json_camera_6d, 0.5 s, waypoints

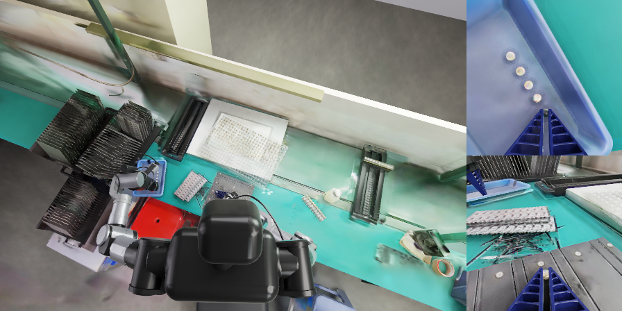R -90 204 1328, -76 -48 44, 63 -73 28, 8. L -439 161 1353, 16 13 98, 86 47 -20, 8. Camera 1330, -1 -38 -93
{"right": {"position": [-0.090, 0.204, 1.328], "rotation": [-0.187, -0.492, -0.850, 0.627, -0.726, 0.282], "gripper": 0.008}, "left": {"position": [-0.439, 0.161, 1.353], "rotation": [0.488, -0.872, 0.037, 0.858, 0.472, -0.205], "gripper": 0.008}}

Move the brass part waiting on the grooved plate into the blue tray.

{"right": {"position": [-0.093, 0.204, 1.329], "rotation": [-0.187, -0.492, -0.850, 0.621, -0.730, 0.285], "gripper": 0.023}, "left": {"position": [-0.440, 0.161, 1.355], "rotation": [0.481, -0.876, 0.040, 0.862, 0.465, -0.202], "gripper": 0.023}}
